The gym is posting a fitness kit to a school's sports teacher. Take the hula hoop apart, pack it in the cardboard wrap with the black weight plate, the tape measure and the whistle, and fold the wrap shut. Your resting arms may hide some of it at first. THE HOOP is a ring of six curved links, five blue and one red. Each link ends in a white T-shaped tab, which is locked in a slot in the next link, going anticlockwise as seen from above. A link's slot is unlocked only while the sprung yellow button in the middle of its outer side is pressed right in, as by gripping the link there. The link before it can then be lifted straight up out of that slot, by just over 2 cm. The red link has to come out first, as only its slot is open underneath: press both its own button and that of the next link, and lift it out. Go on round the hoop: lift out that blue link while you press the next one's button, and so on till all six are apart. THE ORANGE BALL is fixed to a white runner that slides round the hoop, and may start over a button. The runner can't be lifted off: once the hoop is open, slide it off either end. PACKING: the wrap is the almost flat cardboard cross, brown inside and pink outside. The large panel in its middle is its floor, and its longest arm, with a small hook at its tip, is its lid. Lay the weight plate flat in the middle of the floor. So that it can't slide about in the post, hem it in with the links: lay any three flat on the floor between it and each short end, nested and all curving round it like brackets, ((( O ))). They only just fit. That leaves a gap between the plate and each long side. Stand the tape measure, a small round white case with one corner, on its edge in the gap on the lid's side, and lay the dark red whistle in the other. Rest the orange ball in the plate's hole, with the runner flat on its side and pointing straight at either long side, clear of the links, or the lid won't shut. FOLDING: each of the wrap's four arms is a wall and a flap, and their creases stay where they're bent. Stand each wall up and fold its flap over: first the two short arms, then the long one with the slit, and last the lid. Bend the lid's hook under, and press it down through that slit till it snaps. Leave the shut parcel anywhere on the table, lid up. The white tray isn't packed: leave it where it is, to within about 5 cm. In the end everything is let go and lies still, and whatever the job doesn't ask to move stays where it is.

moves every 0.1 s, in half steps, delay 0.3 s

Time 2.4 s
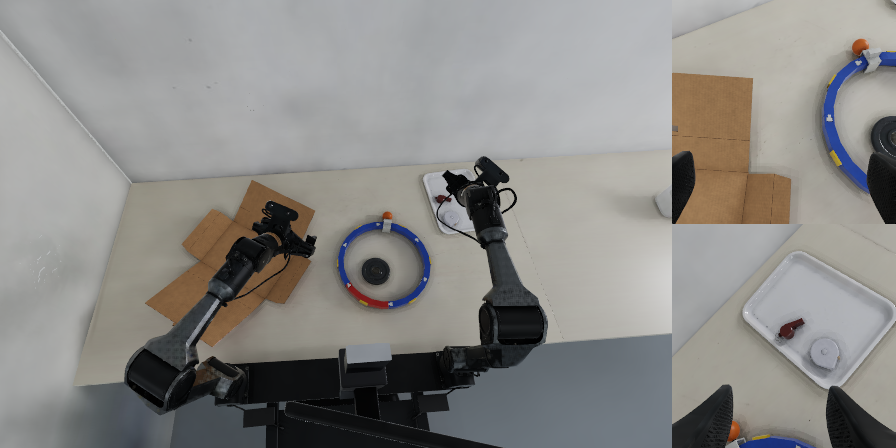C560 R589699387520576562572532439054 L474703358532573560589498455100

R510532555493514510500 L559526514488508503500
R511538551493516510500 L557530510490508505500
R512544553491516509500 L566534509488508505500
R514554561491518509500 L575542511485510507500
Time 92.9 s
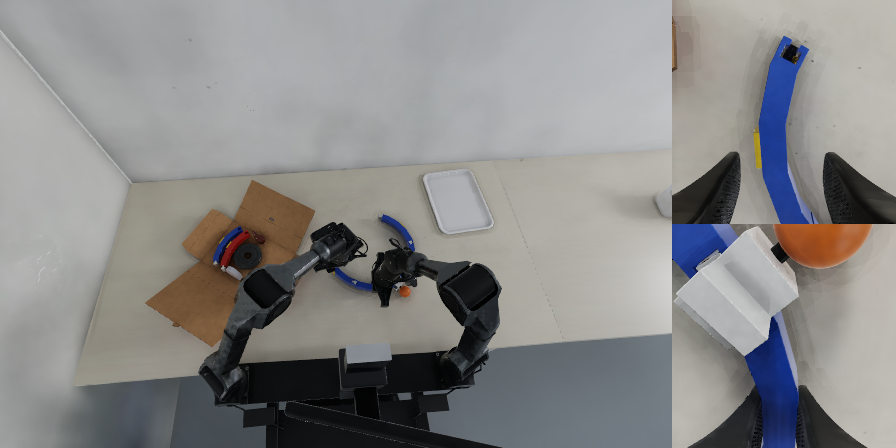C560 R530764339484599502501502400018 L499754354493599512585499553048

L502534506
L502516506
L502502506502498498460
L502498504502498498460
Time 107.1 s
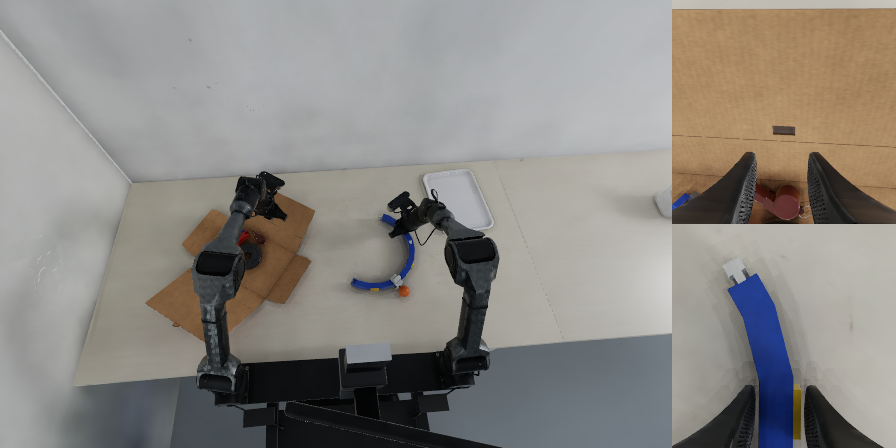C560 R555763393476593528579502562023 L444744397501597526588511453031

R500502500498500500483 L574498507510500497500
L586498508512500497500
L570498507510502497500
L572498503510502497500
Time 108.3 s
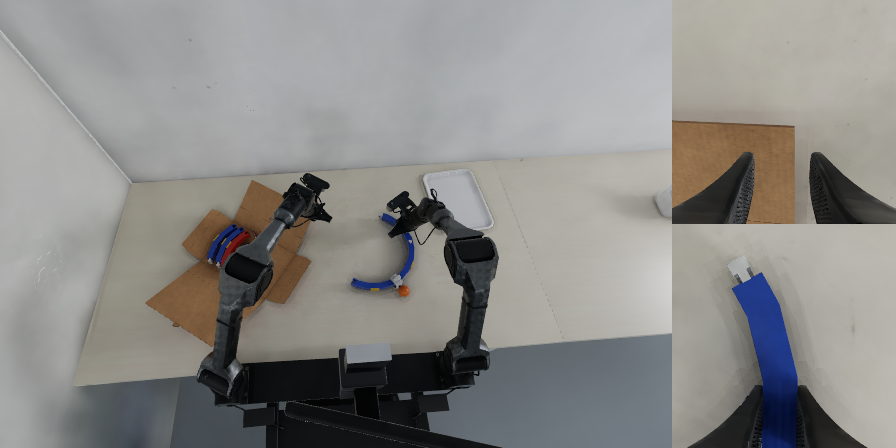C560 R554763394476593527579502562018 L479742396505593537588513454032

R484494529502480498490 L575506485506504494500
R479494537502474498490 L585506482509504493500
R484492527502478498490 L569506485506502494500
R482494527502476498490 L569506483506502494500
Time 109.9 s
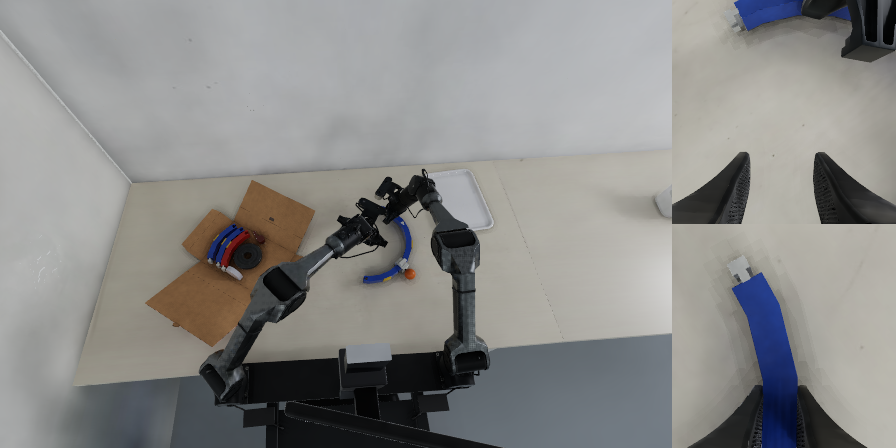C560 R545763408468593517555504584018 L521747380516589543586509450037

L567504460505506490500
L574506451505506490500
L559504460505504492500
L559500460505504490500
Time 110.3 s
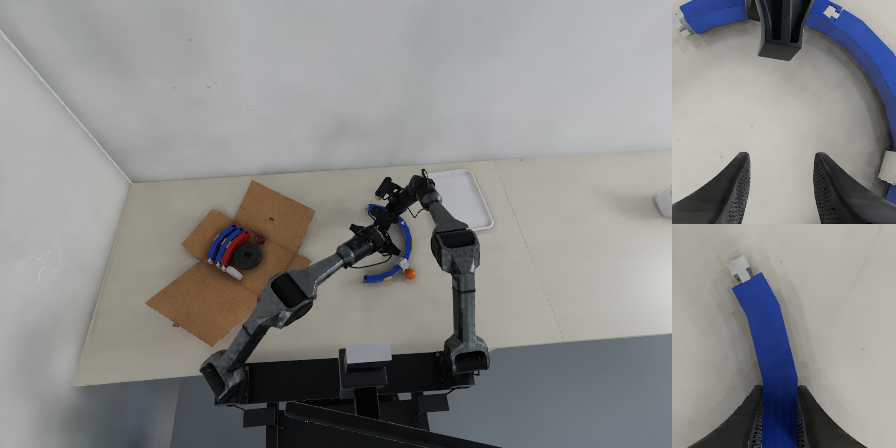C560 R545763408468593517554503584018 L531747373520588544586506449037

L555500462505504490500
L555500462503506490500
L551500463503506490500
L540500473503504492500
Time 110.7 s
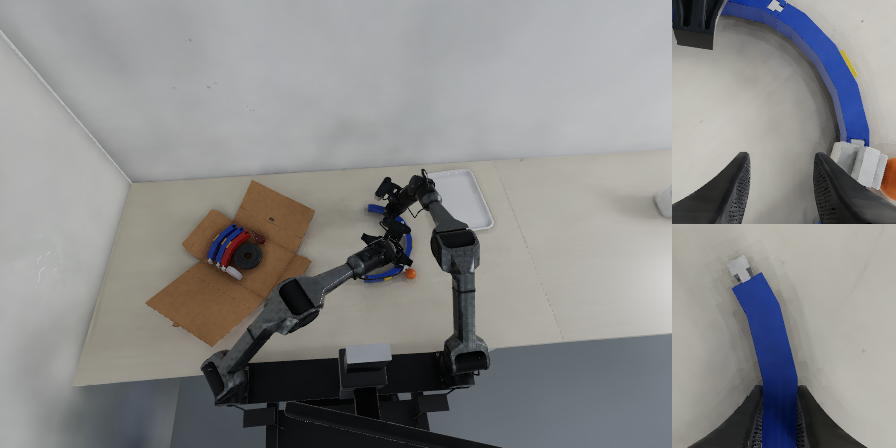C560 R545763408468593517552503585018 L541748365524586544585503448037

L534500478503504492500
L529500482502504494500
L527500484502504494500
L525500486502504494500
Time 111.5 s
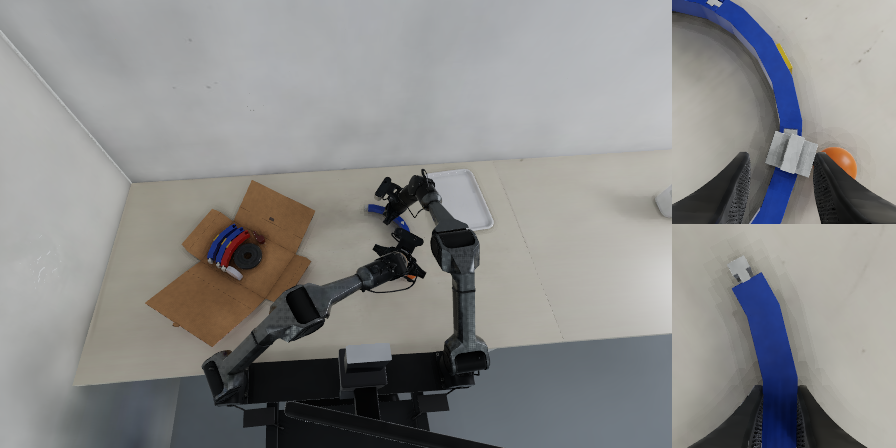C560 R545763408468593517552503585018 L550749357529585544584500446037

L513500493
L508502497
L508500499
L508500497
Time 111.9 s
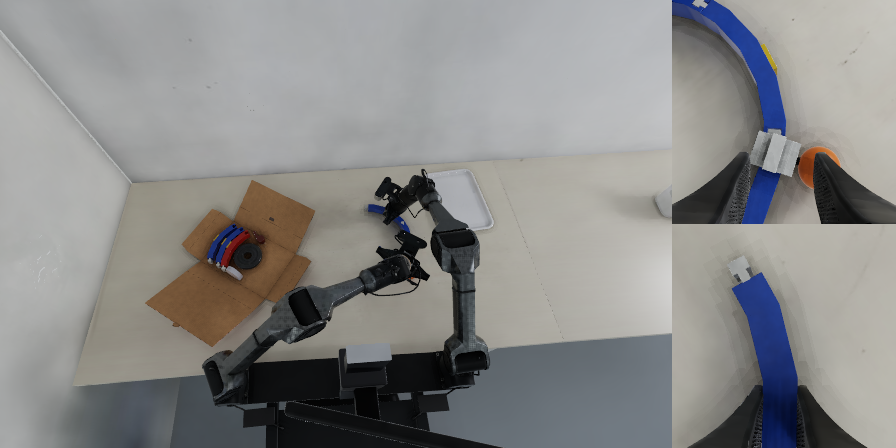C560 R545763408468593517552503585018 L553749355530584544584499446037

L508502497
L506502496
L504500498
hold
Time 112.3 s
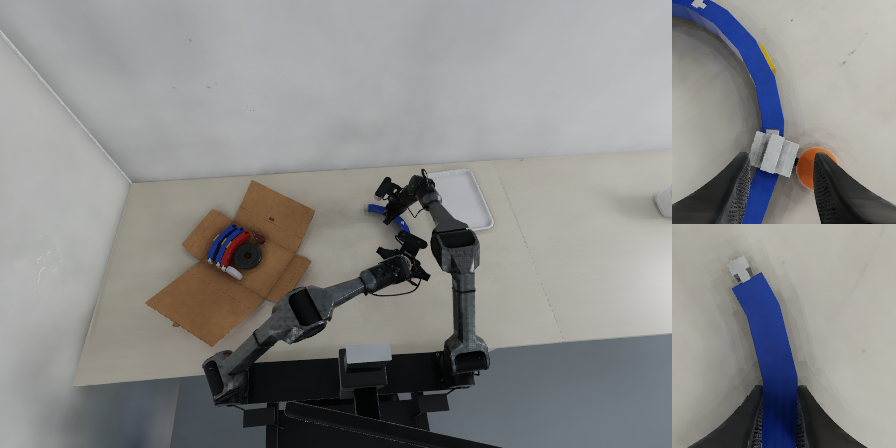C560 R545763408468593517552503585018 L553749355530584545584499446037

hold
hold
hold
hold
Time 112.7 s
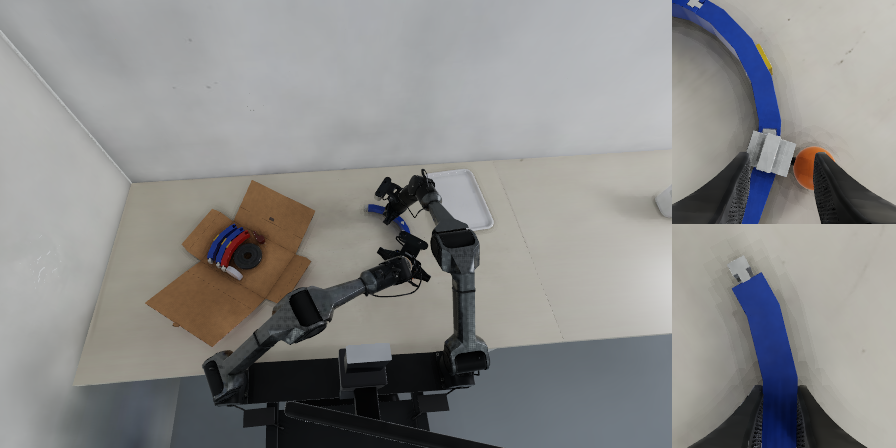C560 R545763408468593517552503585018 L553749355530584545584499445037

hold
L493510508500504500500
L489518513500506500500
L489528517500506500500
L489532521
L494538526
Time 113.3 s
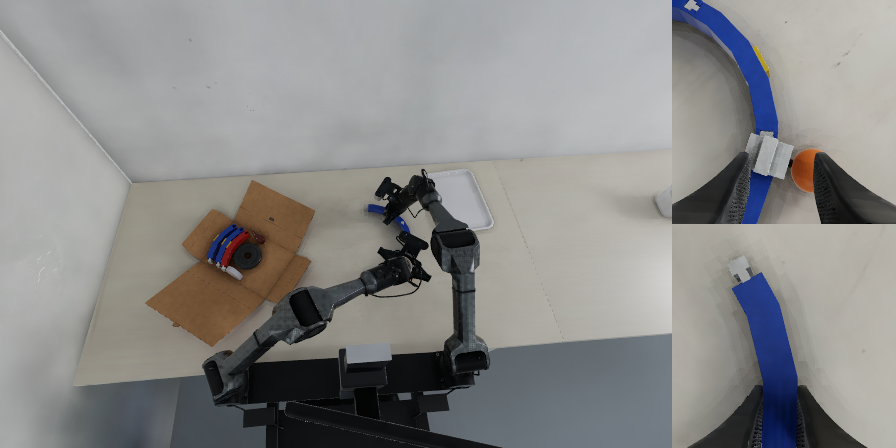C560 R545763408468593517552503585018 L554749355532584545583498444037

L500548524
L501536516
L501516510
L499500508500500498463
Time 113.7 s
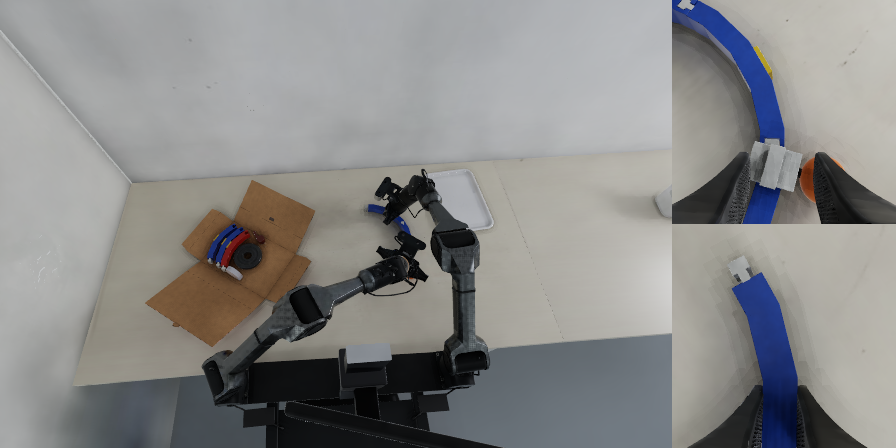C560 R545763408468593517552503585018 L554753357534583545582498442037

L499496508500500498463
L498498506500500498479
L498498506498500500491
L498498504498500500491
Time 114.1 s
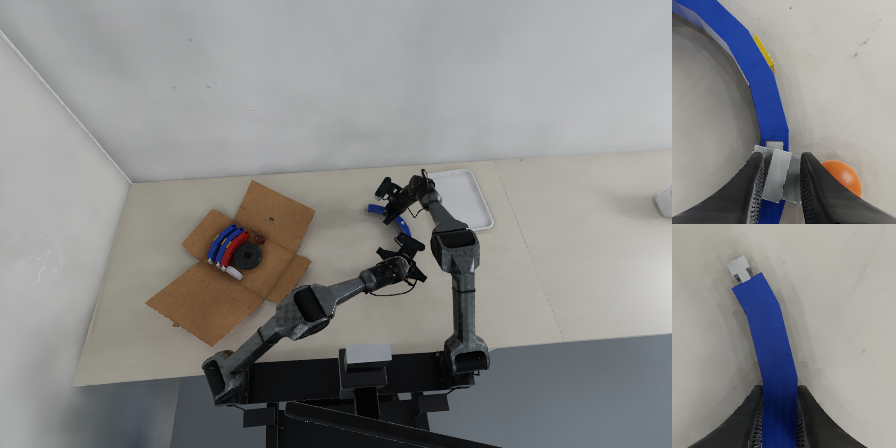C560 R545763408468593517552503585018 L554758358532584544581499442016

L498498504500500500491
L487500491500510500491
L477500478500524500491
L468500470502536500491
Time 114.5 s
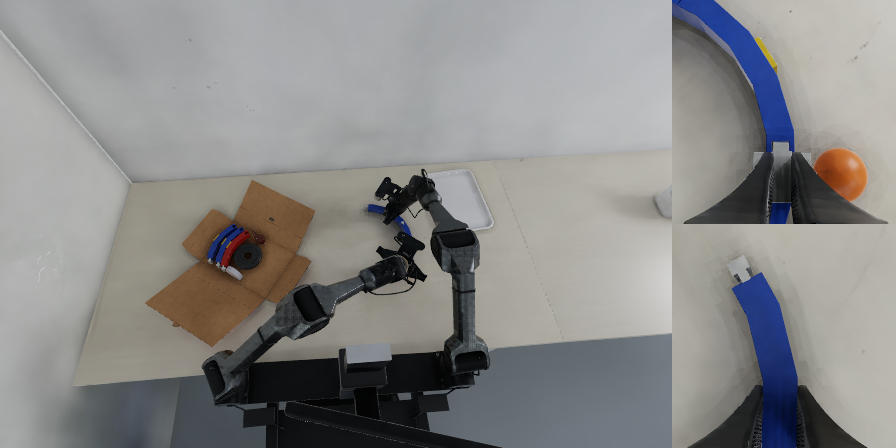C560 R545763408468593517552502585018 L554758359533584544581499441010

L462500463500542500491
L460500463502542500491
L462500465502542500491
L464500467502540500491
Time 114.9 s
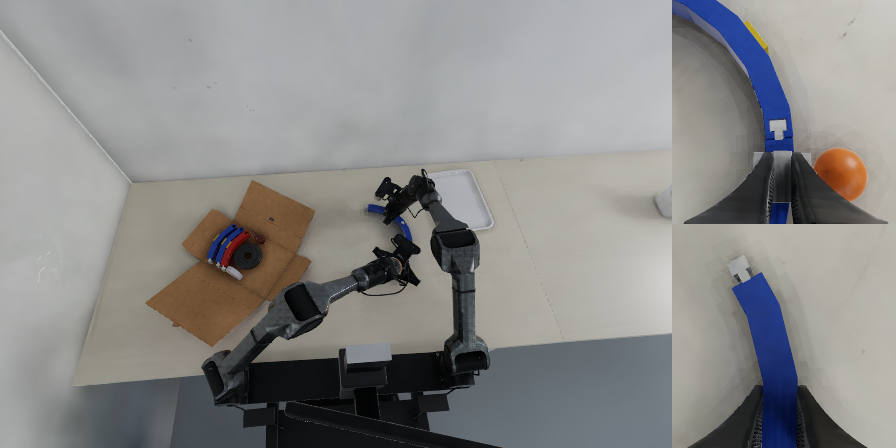C560 R545763408468593517552502585018 L550758356539584539572499431010

L466500472500538500491
L466500476500534500491
L466500476500532500491
L463500477502534500491
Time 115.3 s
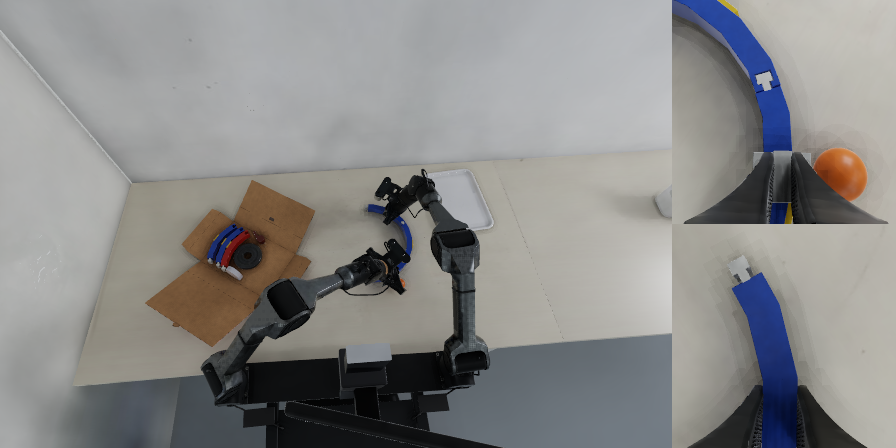C560 R545763408468593517552502585018 L544758351547584529554499416010

L463500479502534500491
L459500481502538502491
L453500481500540502491
L447502480498544502491
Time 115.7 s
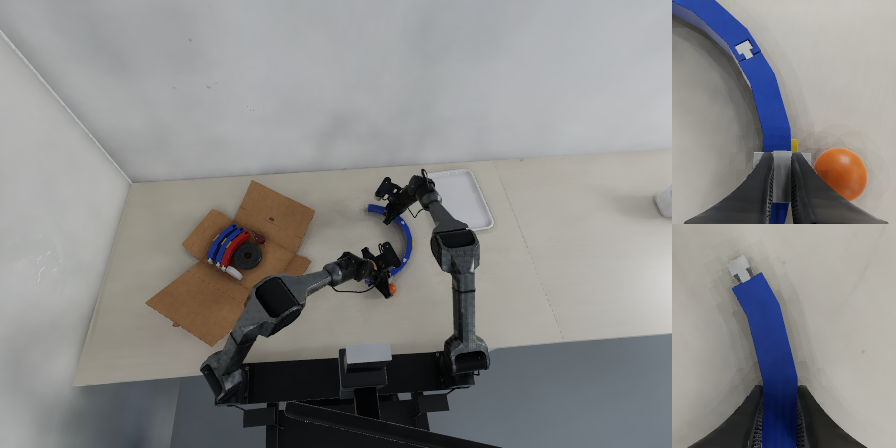C560 R545763408468593517552502585018 L539758348552583519537499407010

L443502482498548502491
L443502484498548502491
L441500484496550502491
L443502486496550502491
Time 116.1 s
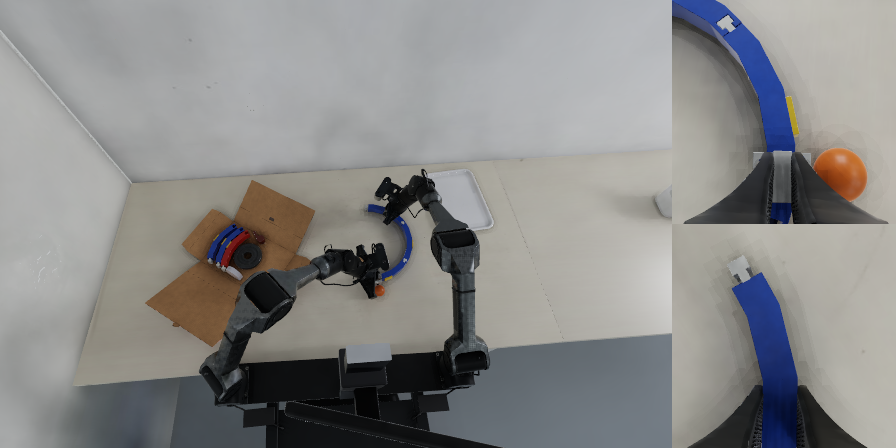C560 R545763408468593517552502585018 L531757347555583509516500401010

L443500490496550502491
L454500493496542502491
L462502493496538502491
L477502490496524502491
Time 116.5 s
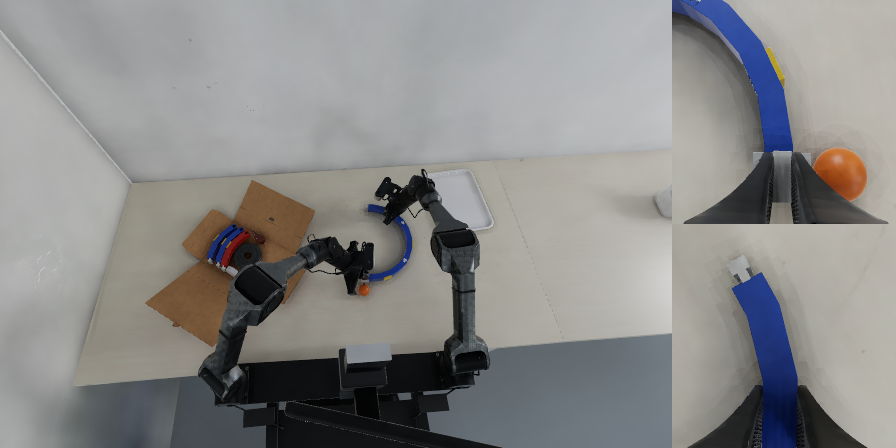C560 R545763408468593517552502585018 L523757347555584497494501400010

L489504487496514502491
L495480488496508502491
L497456488496506502491
L499440486496504502491
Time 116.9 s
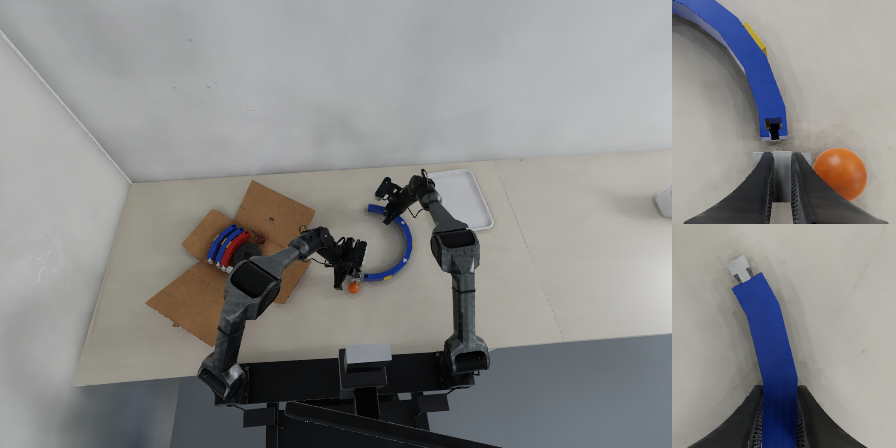C560 R545763408468593517552502585018 L517757349553584486474501403010

L501428488
L499450488
L499474488
L499490488
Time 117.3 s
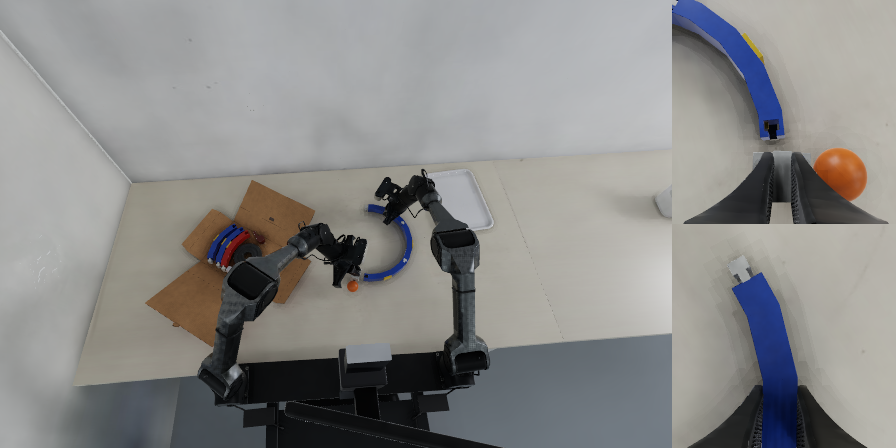C560 R545763408468593517552502585018 L516751348552584485472501404010

L499494488
L499494490
L499494490
L499494492
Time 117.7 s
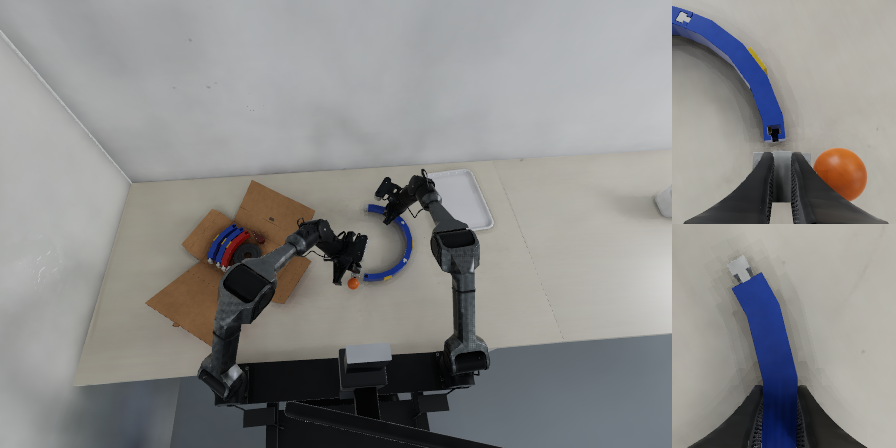C560 R545763408468593517552502585018 L516747348552584486473501404010

L500496496
hold
hold
hold
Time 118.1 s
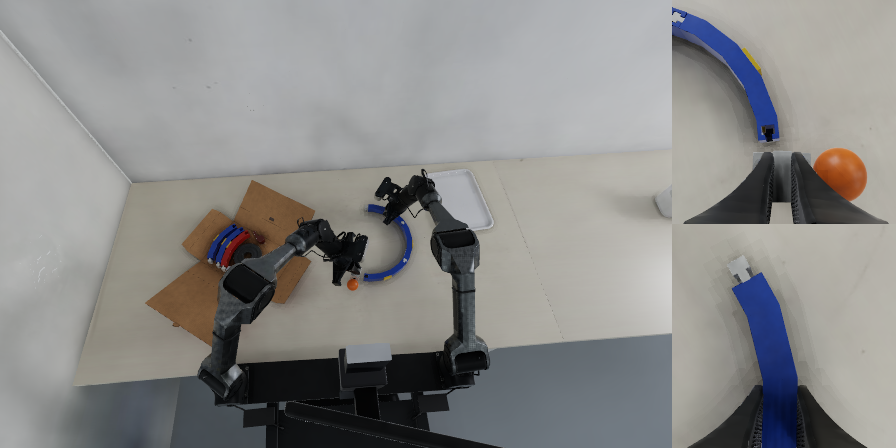C560 R545763408468593517552502585018 L516746347552584484472499404010

hold
R500500500500500500523 L478510500503504510491
R500500500500500500523 L454518501508506523491
R498500500500500500517 L431516509516508535491
R498496502 L419514514519508541491
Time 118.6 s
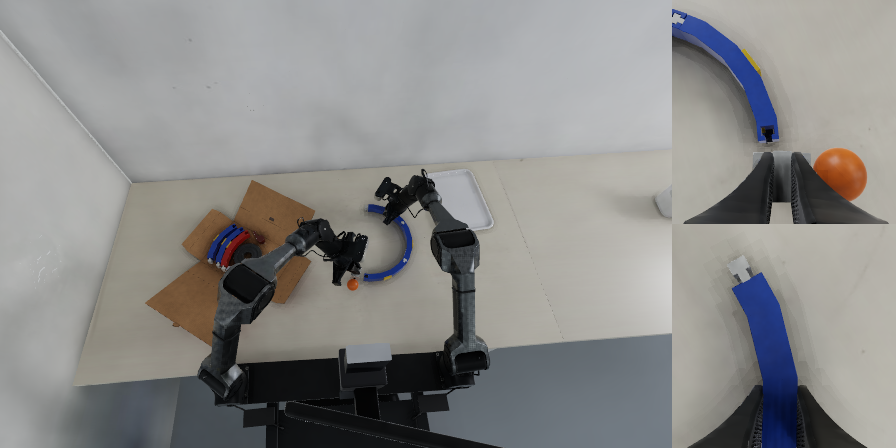C560 R545763408468593517552502585020 L516746347552584484472499404010

R498460504 L421502519523508540491
R500430504 L428490523524506536491
R498422504 L447488518520506525491
R505424492496514500500 L444482524522504526491
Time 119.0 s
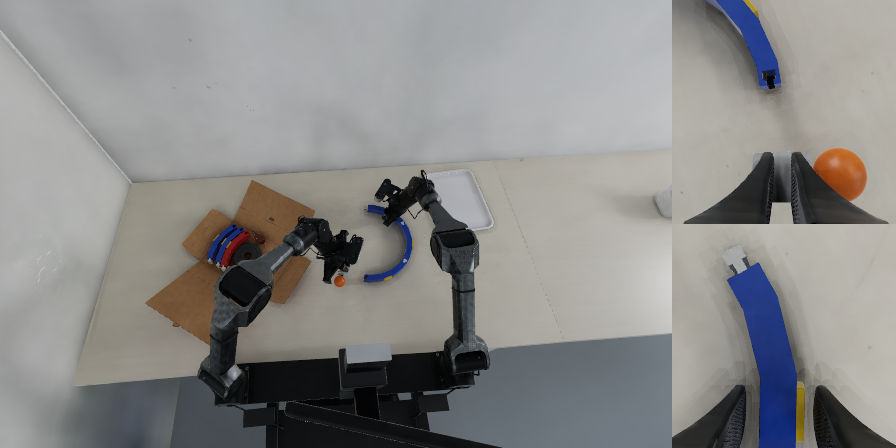C560 R545765407469594516552503585039 L506747351536593491467503406010

R513436479490528499500 L440476530526502528491
R511454479490526499500 L450482523520502523491
R516472471488528497500 L442490524518500527491
R518482465486532497500 L432496525520500531491
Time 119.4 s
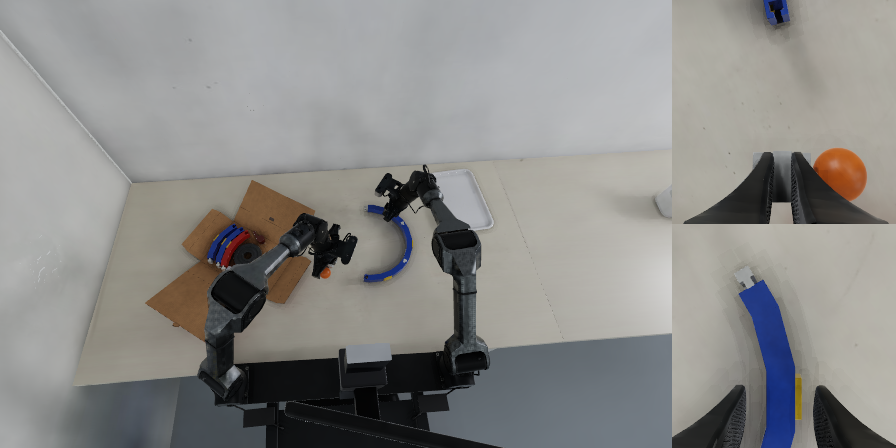C560 R545757407469594516555504583039 L496742356521598504464511407010

R516486469488528497500 L440500520516500527491
R516486471488530497500 L435510520512500531491
R516486469488530495500 L427522517508498535491
R516484471490528495500 L429526513506498532491
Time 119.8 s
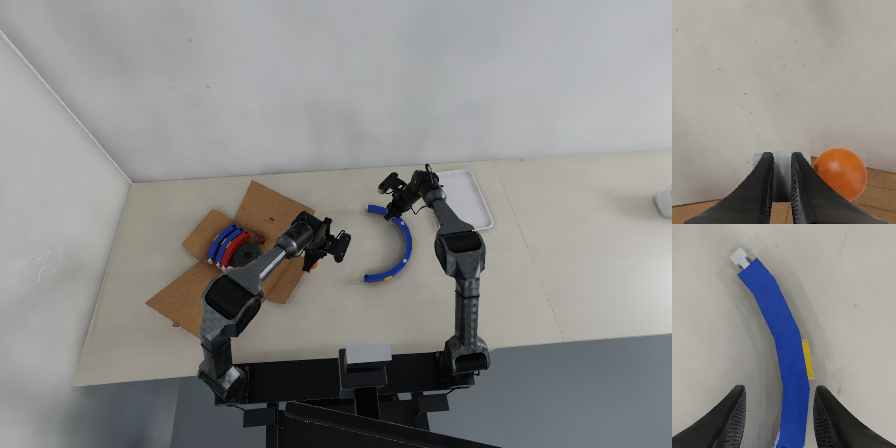C560 R548754402474596513569509572039 L487738361506599516462517409010

R518484469490530495500 L421536511504498534491
R518486465490532495500 L417544508499498538491
R518486469492532495500 L419546506498498536491
R518486467492532495506 L413548506497498538491
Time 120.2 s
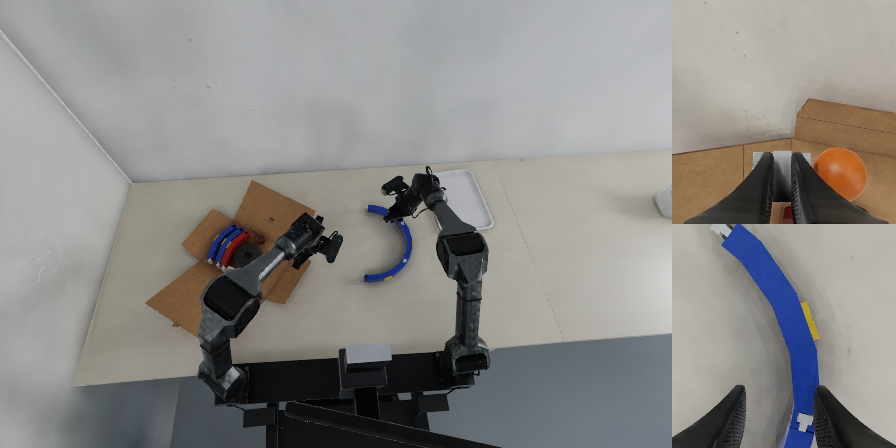C560 R551754398478597511579511560039 L478738364492597522460517410010

R520486467492534493506 L410548504497498540491
R518484471494530494500 L418544502498500536491
R520486469494532494500 L413536506499500538491
R522486467494534494500 L409530512501502540491
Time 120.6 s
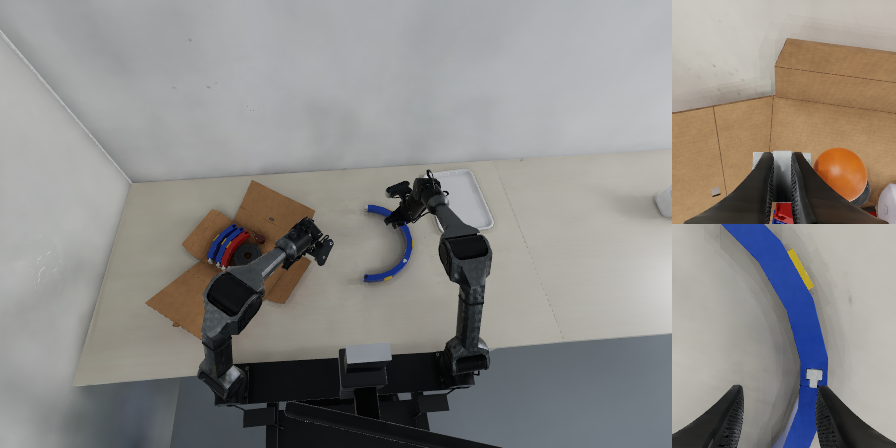C560 R554754391483598507590512543043 L465743366473593524458510410010

R518486471494532494500 L419526510502502536491
R520486471497534492500 L419514518506504536491
R522486465497536492500 L416502526509506539491
R520486469497530492500 L428500523508506533491
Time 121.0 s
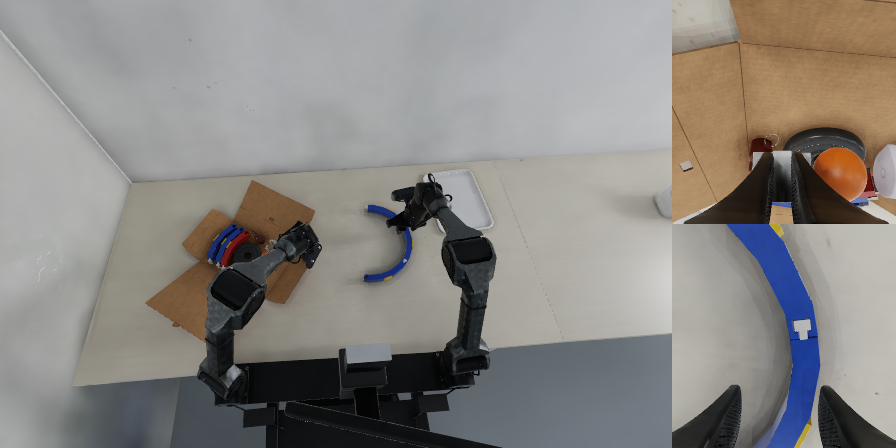C560 R558754385489599504596510525045 L452747368456586526456504410010

R518486475499528492500 L440514520506506528491
R518486477499526492500 L451528519506506524491
R513486483500520496500 L465550510503504518491
R507488492502510498500 L480566505499504510491
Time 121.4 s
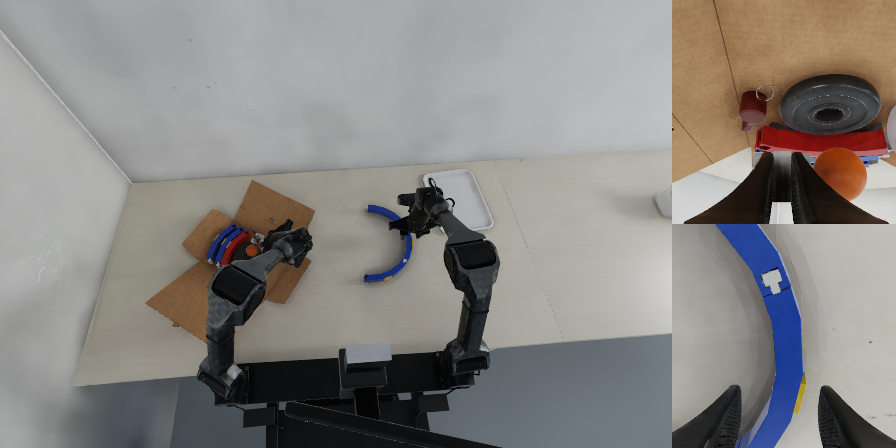C560 R560754379494600501599506508045 L442746372444576532454503411010

R502488500 L490568499496504504491
R502488504 L494562498
R502486504 L492542495
R500486504 L492528493
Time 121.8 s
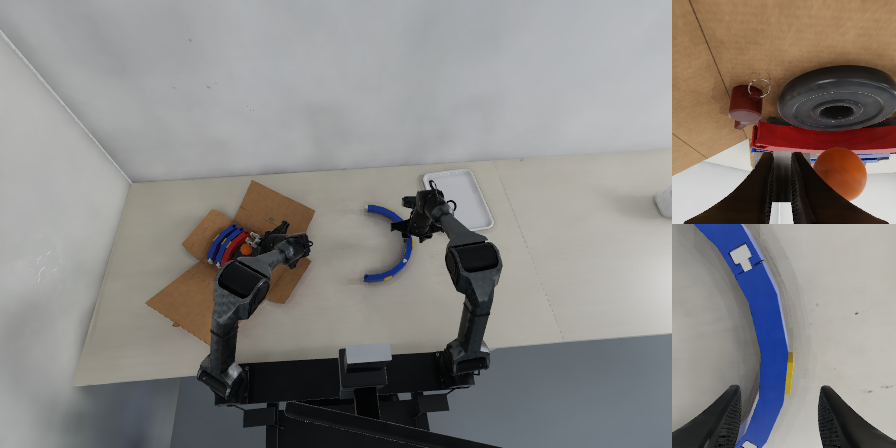C560 R563754376498600500600502497045 L437751375437569535453502412010

R500490504 L492520493
R500494502 L492518493496502504491
L492518493496502504491
L492518493494502504491
